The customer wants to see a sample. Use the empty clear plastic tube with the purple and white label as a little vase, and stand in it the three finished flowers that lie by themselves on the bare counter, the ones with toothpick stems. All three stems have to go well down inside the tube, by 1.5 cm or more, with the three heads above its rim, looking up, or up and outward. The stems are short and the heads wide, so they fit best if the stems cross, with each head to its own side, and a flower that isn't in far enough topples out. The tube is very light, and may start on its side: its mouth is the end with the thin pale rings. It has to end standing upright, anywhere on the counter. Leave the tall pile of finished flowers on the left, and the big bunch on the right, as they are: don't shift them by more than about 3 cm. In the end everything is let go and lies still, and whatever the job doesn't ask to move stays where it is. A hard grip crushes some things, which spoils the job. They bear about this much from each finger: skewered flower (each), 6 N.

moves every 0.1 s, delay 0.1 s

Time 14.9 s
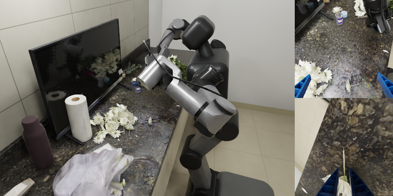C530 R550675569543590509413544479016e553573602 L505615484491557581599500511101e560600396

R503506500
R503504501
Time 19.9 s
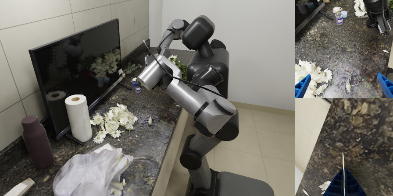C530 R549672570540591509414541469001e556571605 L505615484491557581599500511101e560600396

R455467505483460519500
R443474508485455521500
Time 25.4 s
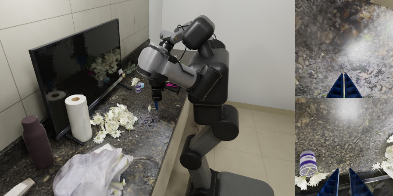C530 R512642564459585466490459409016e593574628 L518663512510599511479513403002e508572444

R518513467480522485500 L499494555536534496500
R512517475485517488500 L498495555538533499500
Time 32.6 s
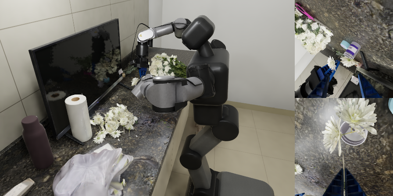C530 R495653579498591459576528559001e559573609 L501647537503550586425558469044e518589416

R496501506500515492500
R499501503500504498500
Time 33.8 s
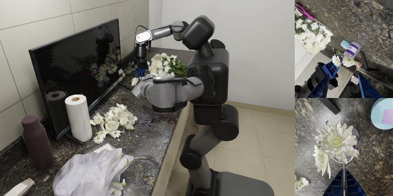C530 R492658585495591458579529554001e557578610 L501647537503550586425558469044e518589416

R492508502
R493509500
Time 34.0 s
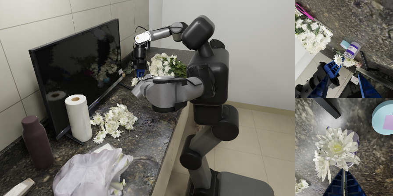C530 R491660586495591458579529554001e555579609 L501647537503550586425558469044e518589416

R495509500
R497508500
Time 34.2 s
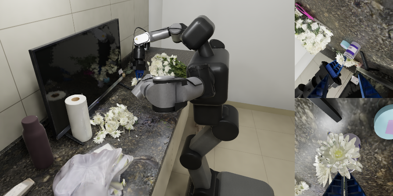C530 R490662586495591458579529554001e554581609 L501647537503550586425558469044e518589416

R497507500
R498504499
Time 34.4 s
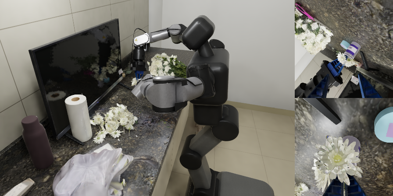C530 R490663586496591458579529554001e553582609 L501647537503550586425558469044e518589416

hold
hold
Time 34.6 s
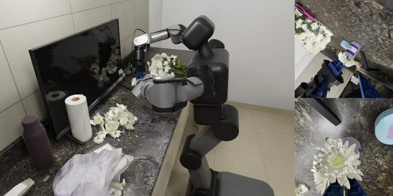C530 R489663586495591458579529554001e553582609 L501647537503550586425558469044e518589416

hold
R499500499500500500506
R500500500500500500506
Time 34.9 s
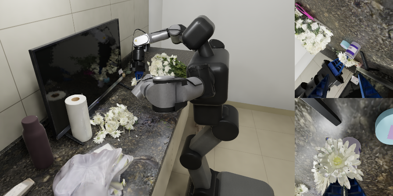C530 R489663586495591458579529554002e553582608 L501647537503550586425558469044e518589416

R500500500500500500505
hold
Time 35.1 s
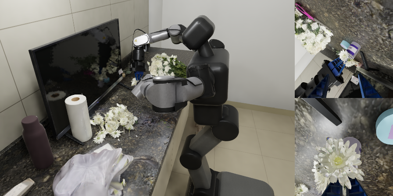C530 R489663586496591458579529554004e553582608 L501647537503550586425558469044e518589416

hold
hold
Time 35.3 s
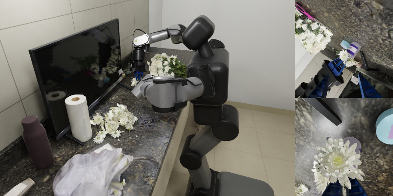C530 R489663586495591458579529554004e553582608 L501647537503550586425558469044e518589416

R500499501
hold
R500496502
R500494503
R500489505
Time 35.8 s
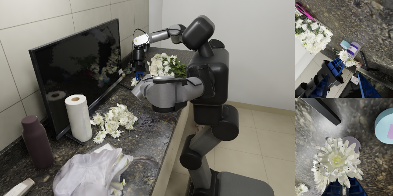C530 R490662586496591458579529554004e553582609 L501647537503550586425558469044e518589416

R500486506
R499480509
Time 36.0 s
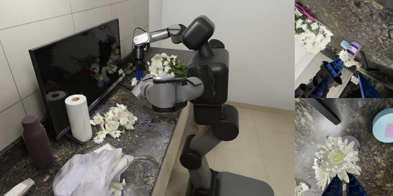C530 R490660588496591458579529554004e554581609 L501647537503550586425558469044e518589416

R500476511
R509465514500500501540
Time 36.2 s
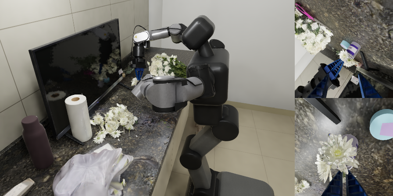C530 R490655590496591458579529554004e555579609 L501647537503550586425558469044e518589416

R519457517500500501540
R519463516500501501527
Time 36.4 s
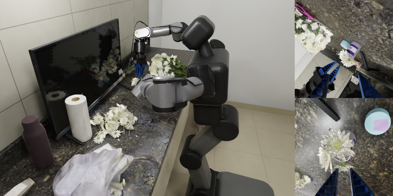C530 R494647593496590458578529555037e558576610 L501647537503550586425558469044e518589416

R514472511500501500508
R508486505
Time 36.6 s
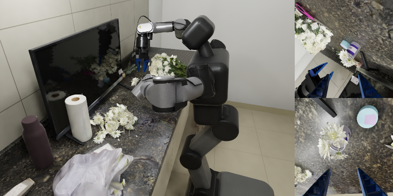C530 R497641595495590457579529554044e561573612 L501647537503550586425558469044e518589416

R502495502
hold
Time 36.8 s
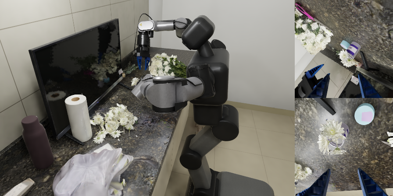C530 R497640595495590457579530554044e562572612 L501647537503550586425558469044e518589416

hold
hold
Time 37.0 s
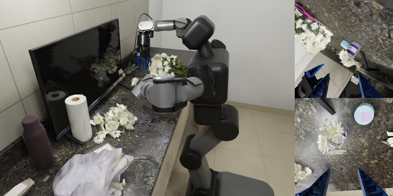C530 R498640595495590457579530554044e562572612 L501647537503550586425558469044e518589416

hold
hold
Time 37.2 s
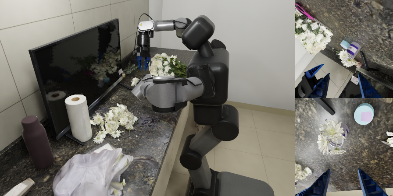C530 R498640596495590457579529554044e562572612 L501647537503550586425558469044e518589416

hold
hold
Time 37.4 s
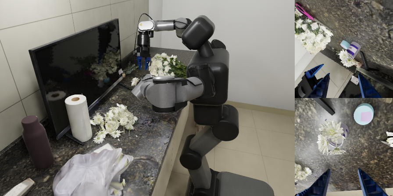C530 R498640596495590458579529554044e562572612 L501647537503550586425558469044e518589416

hold
hold
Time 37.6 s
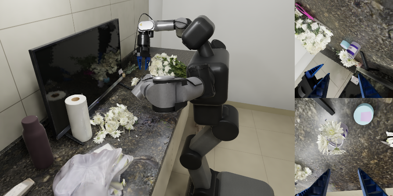C530 R498640596495590458579529554044e562572612 L501647537503550586425558469044e518589416

hold
hold
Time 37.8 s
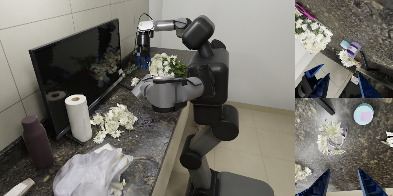C530 R498640596495590458579529554044e562572612 L501647537503550586425558469044e518589416

hold
hold
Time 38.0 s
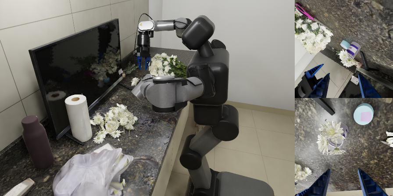C530 R498640596495590458579529554044e562572612 L501647537503550586425558469044e518589416

done
